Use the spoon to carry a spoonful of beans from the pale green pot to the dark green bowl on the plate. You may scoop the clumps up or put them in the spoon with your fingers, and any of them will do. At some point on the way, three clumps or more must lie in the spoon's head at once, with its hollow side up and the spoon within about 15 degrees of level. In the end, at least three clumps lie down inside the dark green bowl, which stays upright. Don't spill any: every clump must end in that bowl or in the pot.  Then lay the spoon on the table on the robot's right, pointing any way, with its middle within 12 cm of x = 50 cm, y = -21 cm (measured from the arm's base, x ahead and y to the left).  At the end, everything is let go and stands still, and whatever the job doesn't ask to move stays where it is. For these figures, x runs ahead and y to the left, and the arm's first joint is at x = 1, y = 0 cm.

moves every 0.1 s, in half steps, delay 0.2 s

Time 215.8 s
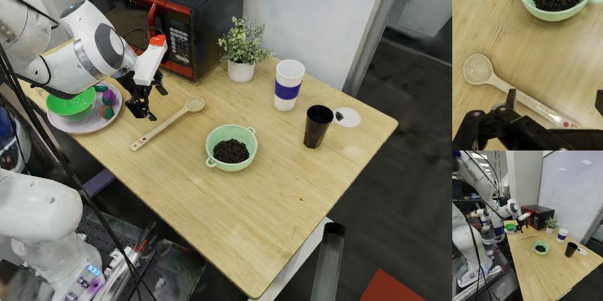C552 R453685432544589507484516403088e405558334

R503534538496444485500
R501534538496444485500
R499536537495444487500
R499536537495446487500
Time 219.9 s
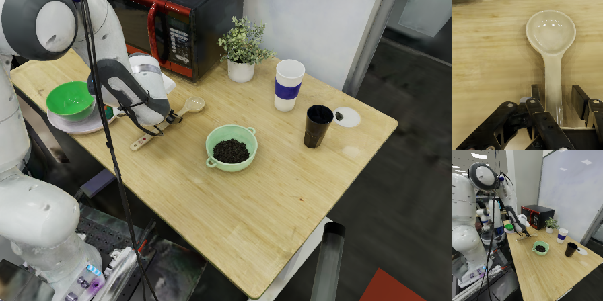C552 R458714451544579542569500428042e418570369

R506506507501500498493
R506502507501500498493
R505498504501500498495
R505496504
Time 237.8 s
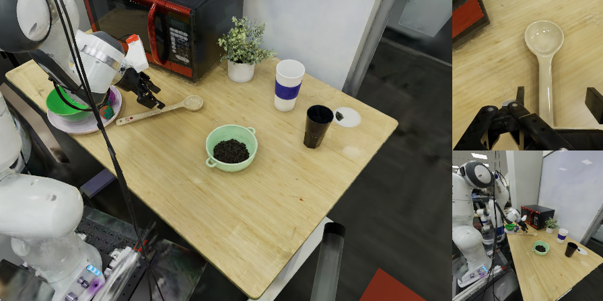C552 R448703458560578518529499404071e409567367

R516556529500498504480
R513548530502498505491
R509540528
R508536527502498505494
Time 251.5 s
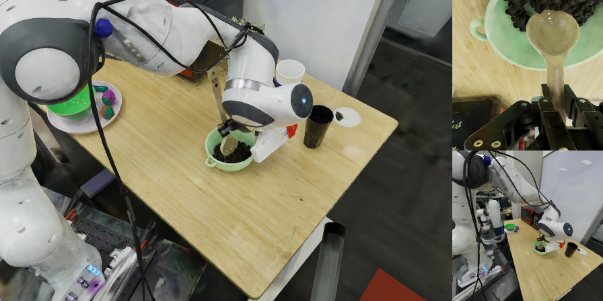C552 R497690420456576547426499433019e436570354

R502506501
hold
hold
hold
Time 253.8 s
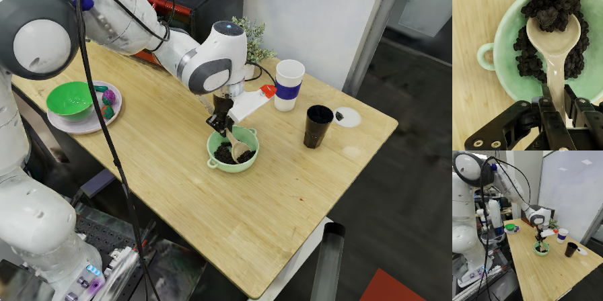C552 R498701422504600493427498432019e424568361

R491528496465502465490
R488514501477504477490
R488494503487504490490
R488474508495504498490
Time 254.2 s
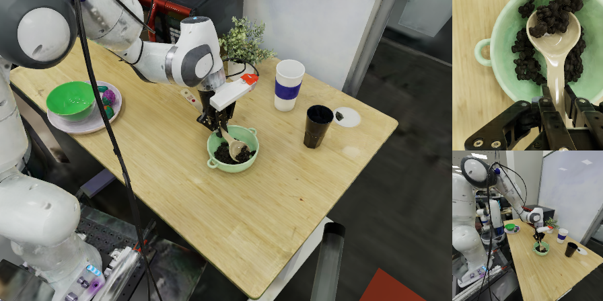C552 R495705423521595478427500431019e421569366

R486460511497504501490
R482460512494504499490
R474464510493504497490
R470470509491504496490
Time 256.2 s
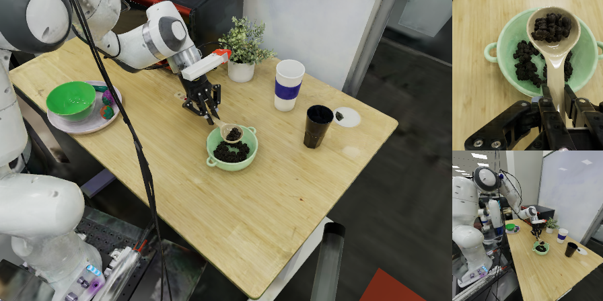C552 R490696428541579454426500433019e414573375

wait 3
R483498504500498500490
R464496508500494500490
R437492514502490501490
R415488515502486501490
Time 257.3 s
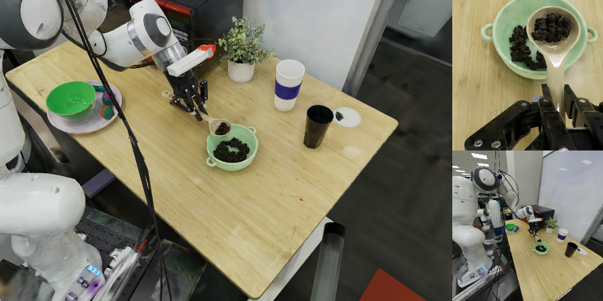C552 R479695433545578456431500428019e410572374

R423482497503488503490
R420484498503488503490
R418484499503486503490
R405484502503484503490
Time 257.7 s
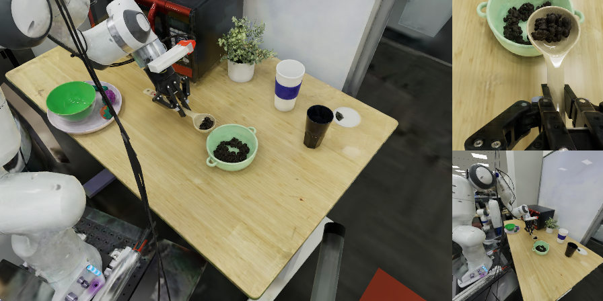C552 R467694436548578460436500423019e406569371

R425486497503488503490
R422484498503488503490
R420486498503486503490
R410486502503484503490
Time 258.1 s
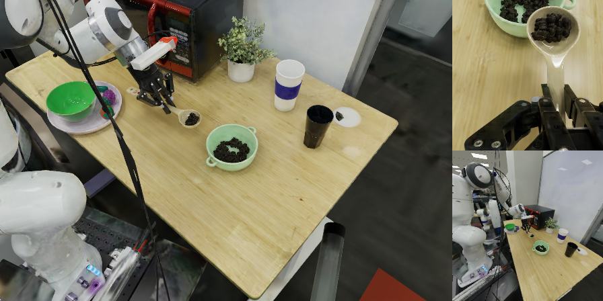C552 R454693438550579464442500419019e404568368

R427486496501488503490
R425486497501488503490
R421486500501486503490
R410488502503486503490
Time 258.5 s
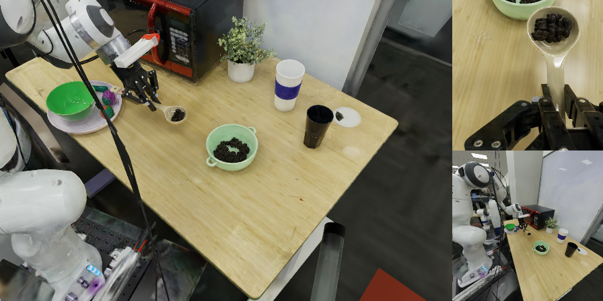C552 R443692441552579467447499415019e401567367

R427490496501488503490
R423490497501488503490
R420490498501488503490
R410490502502486505490
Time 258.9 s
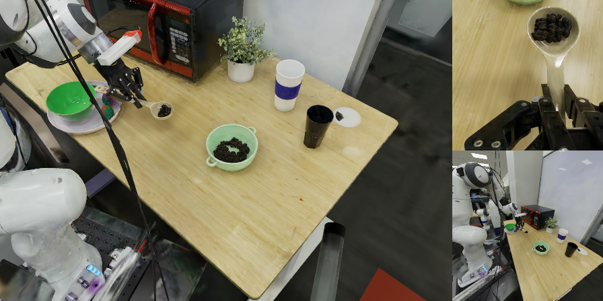C552 R433691443554579471453500412019e399567366

R428490499502490505490
R424488499500490504490
R420488502500488504490
R407490507500486504490
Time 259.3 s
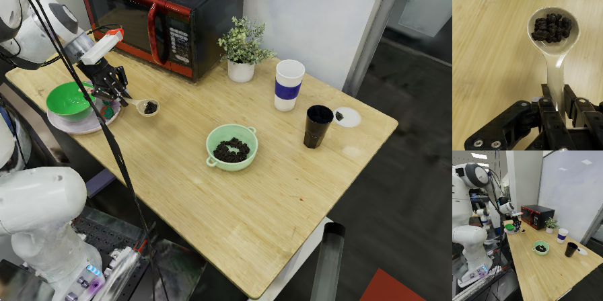C552 R422691445556579475459500409019e396566366

R424490504500490504490
R421492505500490504490
R418494508499490506490
R406496511499488506490
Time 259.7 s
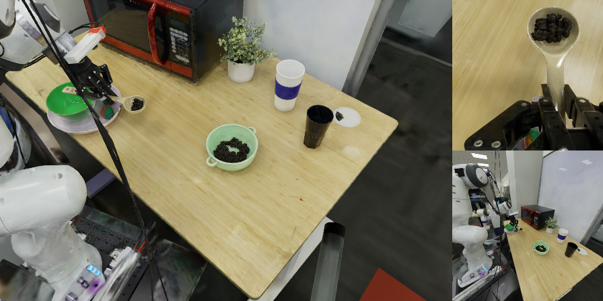C552 R411690446558579479466501406019e393566365

R424498508499492506490
R420500508499492506490
R415504510497490507490
R403506512497488507490
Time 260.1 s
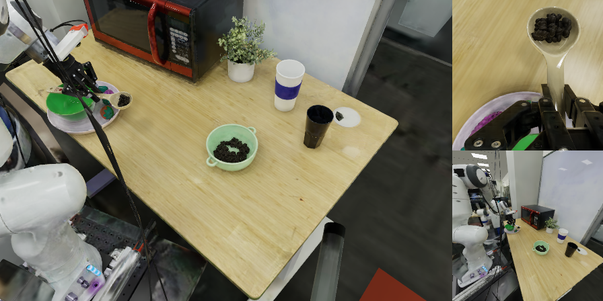C552 R400689448558580485473502404019e391567365

R422506509497492507490
R417506509497490507490
R415506510497490507490
R402506514498486510490
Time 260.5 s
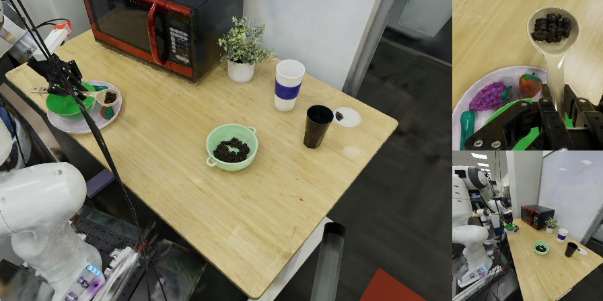C552 R389689450558581489479502402019e388568366

R422506509496490509490
R417504509495488511490
R415504510495488511490
R402504514496484514490
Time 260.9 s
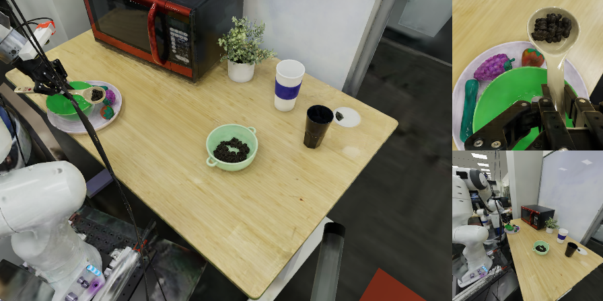C552 R378689453557582494486502401019e385569367

R422504509494486513490
R417504509495484517490
R412502511495482522490
R399502517495478526490
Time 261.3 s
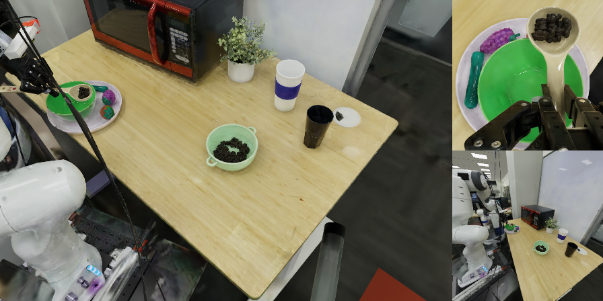C552 R367689454555584498493502400019e383570368

R417502514497482523490
R416502513495482526490
R413500514494480533490
R417498514495480535490
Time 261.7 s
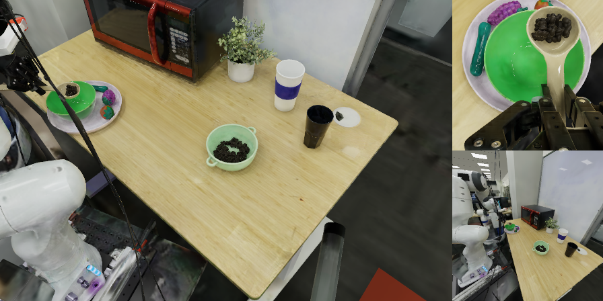C552 R356688456549587501501501400019e382570368

R428496514496482533490
R468496512495488541490
R504496511494492552490
R532496507493494560490
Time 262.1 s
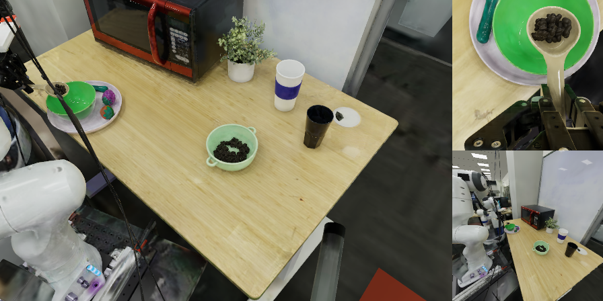C552 R346688458536593503508500400019e383570368

R548494501496496564490
R544492493499496563490
R535492489499496561490
R525488487502496560490
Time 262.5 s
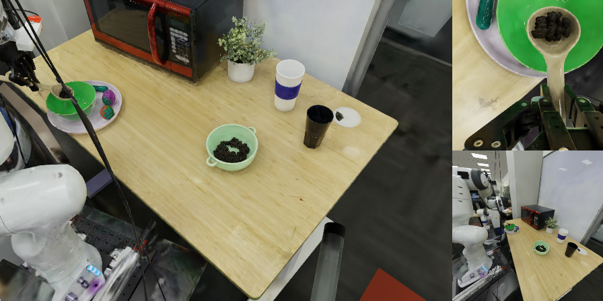C552 R352690461508600497509496400019e389568367

R520486489502498560490
R518482493502498560490
R519478495505498559490
R522474499503500558490
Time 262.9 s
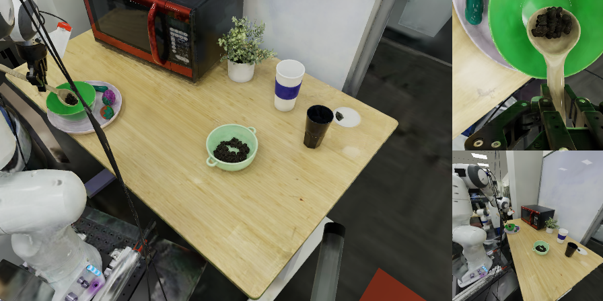C552 R356689460478597493510495401019e395566365

R524468495501500557490
R524466495502498555490
R522468499502498549490
R518472504503500543490
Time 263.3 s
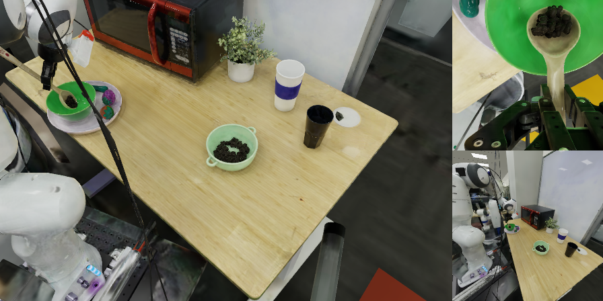C552 R360686459449585491511496401019e400566365

R512478507504500537490
R510482511503500534490
R511484514502500531490
R512484516502500531490
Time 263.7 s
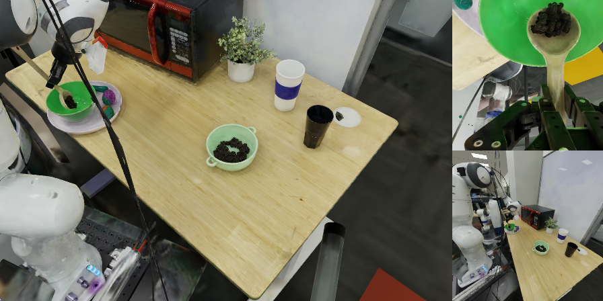C552 R363684458436577490511497401019e403566366

R512486516504500526490
R508490517505502519490
R504492517505502513490
R500492515505502509490
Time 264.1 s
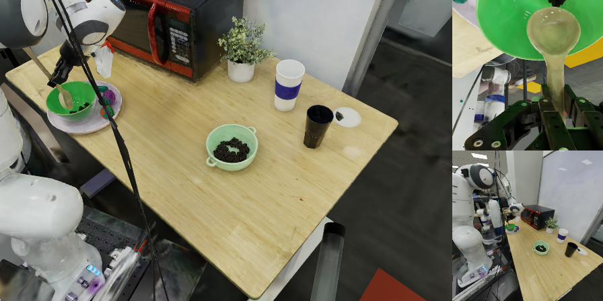C552 R365683458429569489512496401019e406568368

R498492514506500507490
R499490513506500507490
R500494511504500506490
R501496507
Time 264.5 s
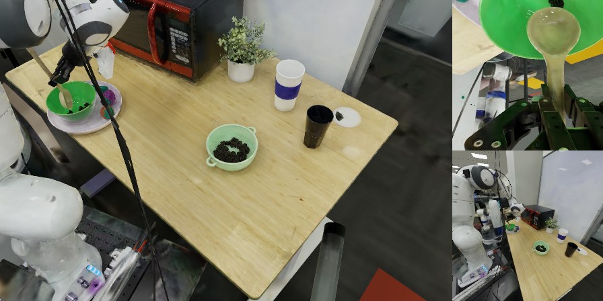C552 R365682459427568490512498401019e406568369

hold
hold
hold
hold
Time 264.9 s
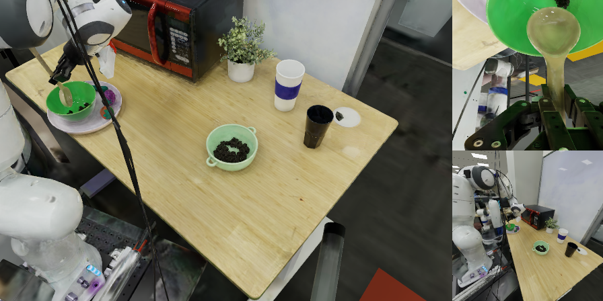C552 R365682460426566491512499401019e407568369

hold
hold
hold
hold
hold
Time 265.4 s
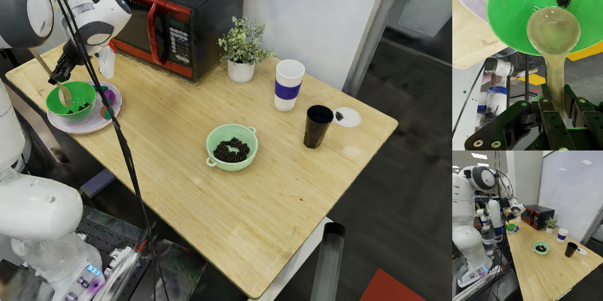C552 R365681461426567490512499401019e406567367

R502476496503500488490
R500450496503500477490
R531428490504500460490
R559414485506500448490
R584426482507500449490
R598444482508502453490
R605466481508502458490
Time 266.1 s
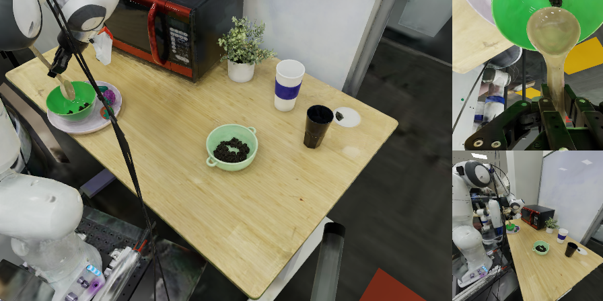C552 R370671460438578490514498401019e405565362

R610486479505502463490
R611496477505502465490
R611500477504504467490
R610500479503504469490
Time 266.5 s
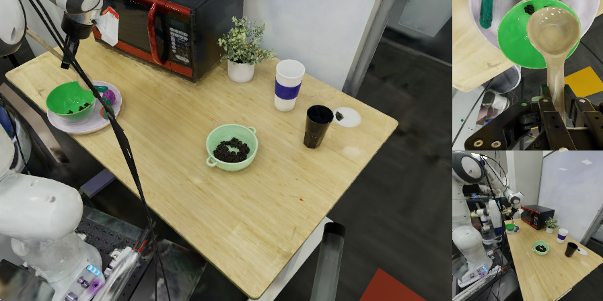C552 R384667459453588492515499401019e404562355

R607502480505502469490
R607502480505502469490
R607504481507502470490
R606506483507502470490
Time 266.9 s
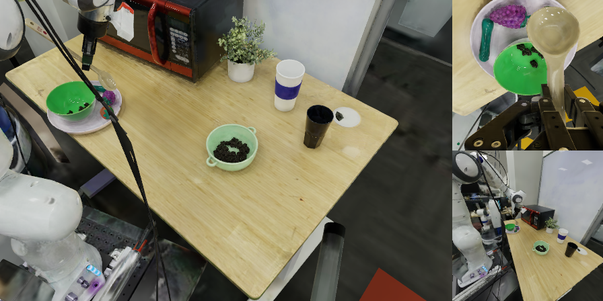C552 R402667457465594492515497401019e405561353

R606508483506502472490
R606510483506502472490
R607512486508500473490
R607512486508500473490
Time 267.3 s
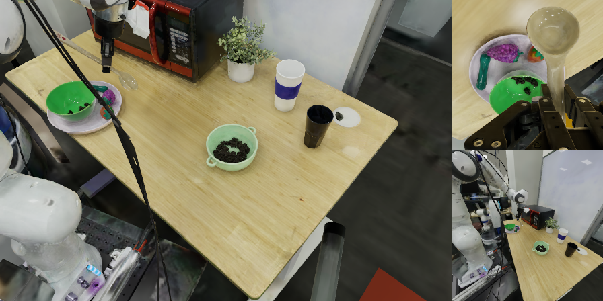C552 R415669456475596492514496401019e407561352

R604516487508498473490
R603518489508498473490
R603520489508496473490
R603524491508496473490
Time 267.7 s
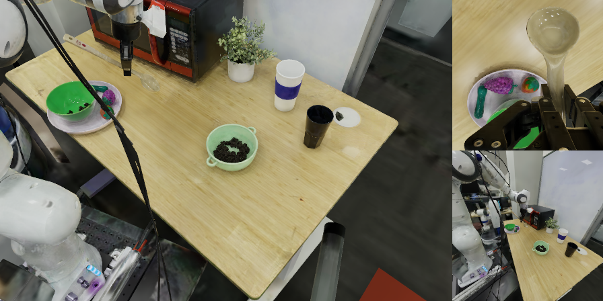C552 R430671454486599494513495401019e408561352

R602526492508494473490
R603530495506494472490
R603532495506494472490
R602534497506494472490
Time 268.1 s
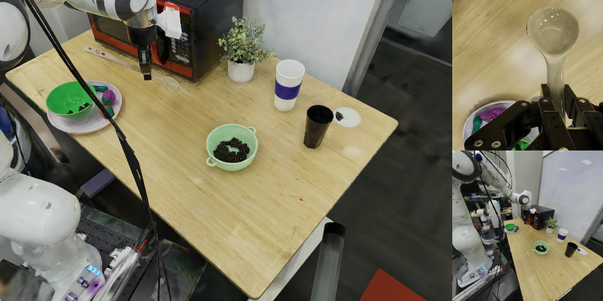C552 R447674452499600495514495401019e410561352

R599536498506496472490
R597538497507496470490
R595540498507496470490
R593542497507496468490
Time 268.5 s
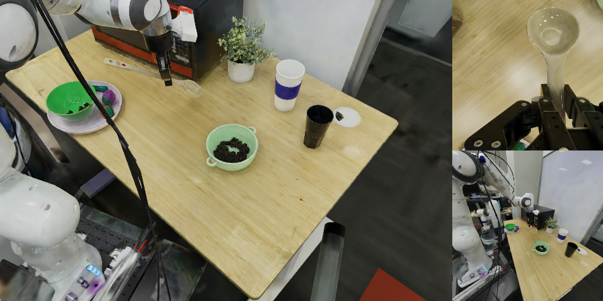C552 R460678451510599496515494401019e412562355

R590546498507496468490
R588548499507496468490
R585552500507496468490
R579556500508496466490
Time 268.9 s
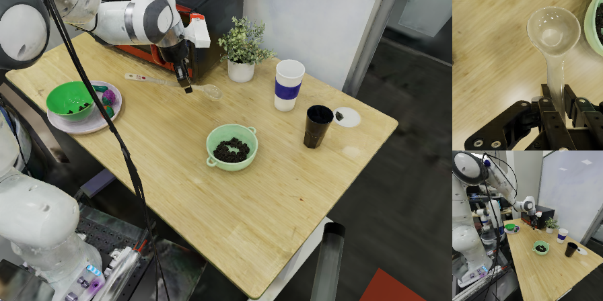C552 R476686450526596497516492402019e415564359

R574562502509496465490
R569566502511494465490
R556574503511494465490
R545578502510494467490
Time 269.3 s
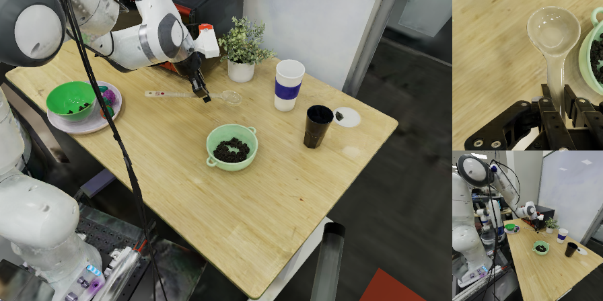C552 R488693448541591498515491402019e418567364

R531574505509494469490
R516558509508494477490
R508548512508494486490
R504538517508494492490
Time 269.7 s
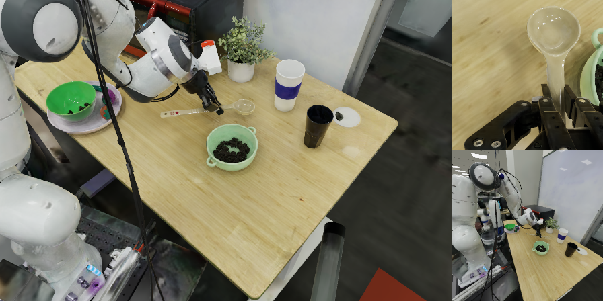C552 R496706445556583499515489402019e421572372

R504532517506494496490
R504528517505494498490
R499522517505494498490
R497518516507494499490
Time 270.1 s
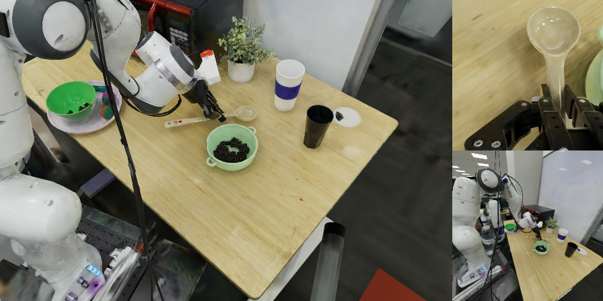C552 R497710445558582499515488402019e421575375

R495518515507494499490
R494518513507494499490
R493516512507494499490
R492514514507494499490
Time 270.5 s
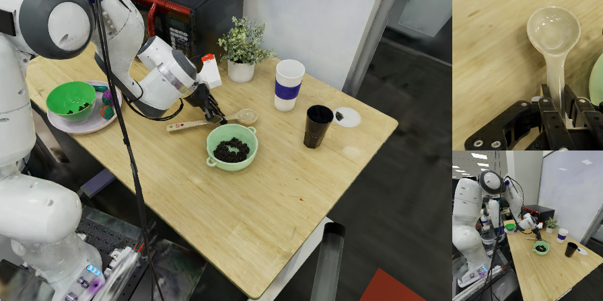C552 R498714444558581499515488402019e422577378

R492512514507494499490
R491506516507494499490
R491504516506494501490
R490500517506494501490
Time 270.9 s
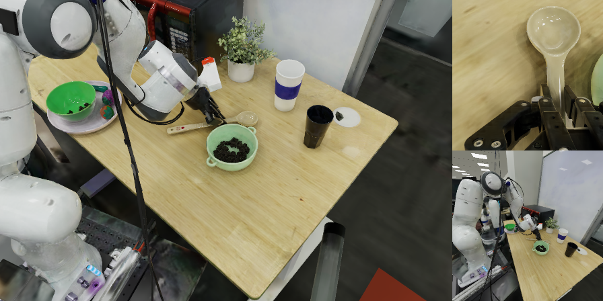C552 R498715444559581499515488402019e422578379

R490500517506494501490
R490500517506494501490
R489500515506494501490
R491500511506496501490
R493500506
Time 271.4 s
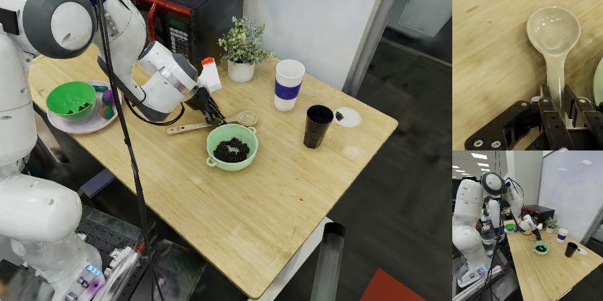C552 R498715445559581501517489402019e422578379

R497500503
hold
hold
hold
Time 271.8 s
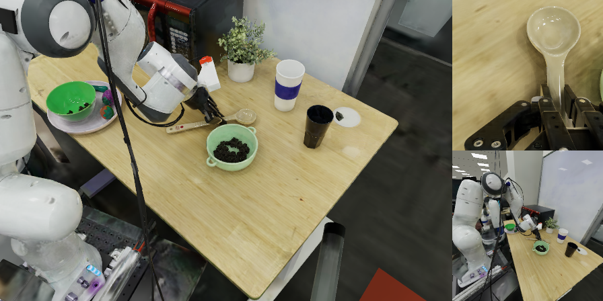C552 R497715446559581503518491402019e421578380

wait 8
R499500497500500500515
R499500497500500500515
R498500499500500500515
R500498500500500500508
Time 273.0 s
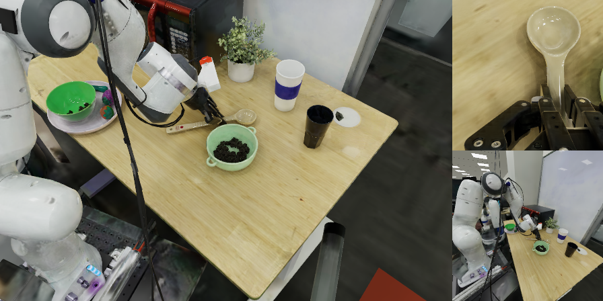C552 R497715446559581503517491402031e421578380

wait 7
R498480499
R494460499
R487418499500500500523
R481382494497500501522
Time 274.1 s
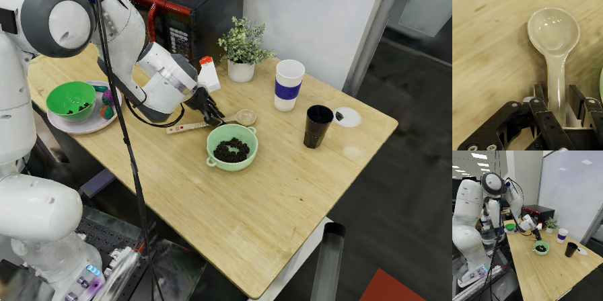C552 R497714447559581504518492402035e420577378

R475358487496500500540
R469346482495500502540
R471390476495502502531
R475438473492502503522
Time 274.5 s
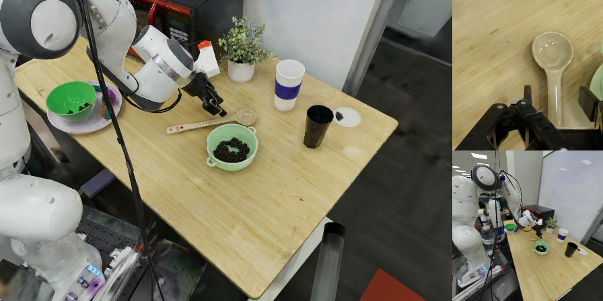C552 R497697449560580506518494402067e418571370

R481480474492502503512
R486504478491502505500
R488508482492502503500
R490506487492502503500
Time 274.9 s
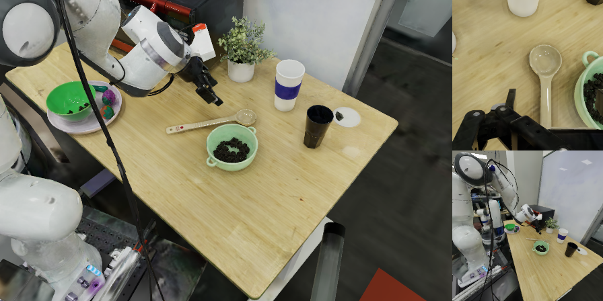C552 R495688448560580506519494402088e416566361

R493502490495502502500
R497498497
R501496498
R503494499
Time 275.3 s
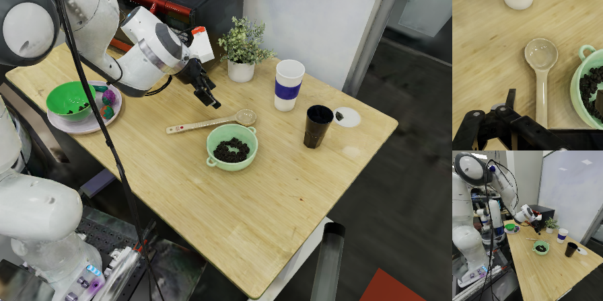C552 R493690446559581503518491402088e416566361

R503496499
hold
hold
hold
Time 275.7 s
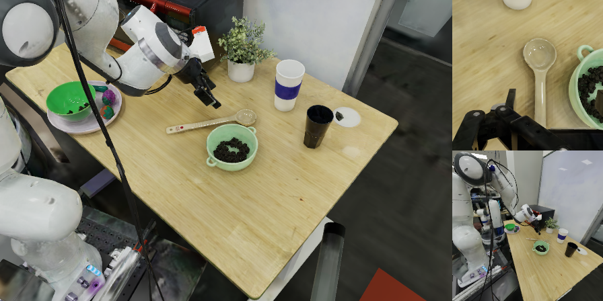C552 R494689446559581503518491402088e416565361

hold
hold
hold
hold
